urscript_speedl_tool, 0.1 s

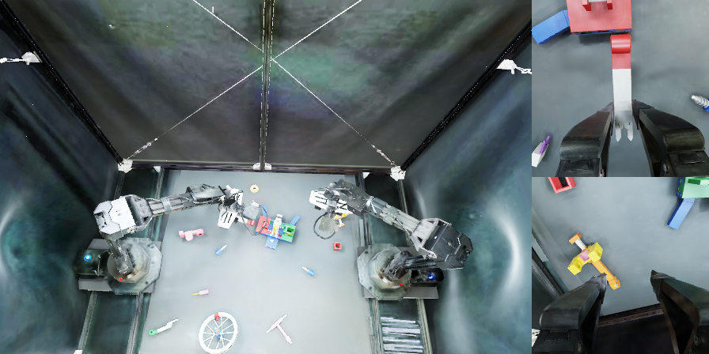R 252 1113 394, 0 100 1, -96 0 30, 41. L -80 1198 387, 25 97 -8, -32 1 -95, 16. Camera 1269, 2 90 43, 100 -3 0

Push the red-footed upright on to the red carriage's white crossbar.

speedl(in_tool([-0.004, 0.003, -0.003, 0.00, 0.00, 0.00]), a=5) # right
rq_move(76) # right
speedl(in_tool([0.011, -0.027, 0.052, 0.00, 0.00, -0.04]), a=5) # left
rq_move(255) # left
